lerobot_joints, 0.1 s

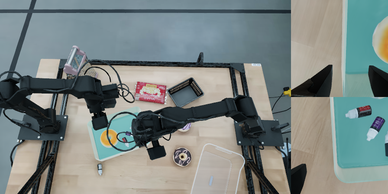R joints 11 121 106 -56 1 -10, -70 22 122, -3 32 -95, 95 31 8, 80. L joints 14 82 57 -65 6 -7, 35 230 100, -11 -1 -99, -93 -34 11, 33. Camera -292 20 1024, 42 1 -91, 2 -100 0
{"right_j1.pos": 10.6, "right_j2.pos": 120.5, "right_j3.pos": 106.4, "right_j4.pos": -56.3, "right_j5.pos": 1.3, "right_j6.pos": -10.1, "right_grip.pos": 100, "left_j1.pos": 14.4, "left_j2.pos": 82.3, "left_j3.pos": 57.5, "left_j4.pos": -65.1, "left_j5.pos": 6.2, "left_j6.pos": -6.5, "left_grip.pos": 42}

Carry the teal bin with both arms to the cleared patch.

{"right_j1.pos": 12.1, "right_j2.pos": 125.4, "right_j3.pos": 110.7, "right_j4.pos": -59.1, "right_j5.pos": 2.7, "right_j6.pos": -10.9, "right_grip.pos": 100, "left_j1.pos": 14.4, "left_j2.pos": 82.3, "left_j3.pos": 57.5, "left_j4.pos": -65.1, "left_j5.pos": 6.2, "left_j6.pos": -6.5, "left_grip.pos": 40}
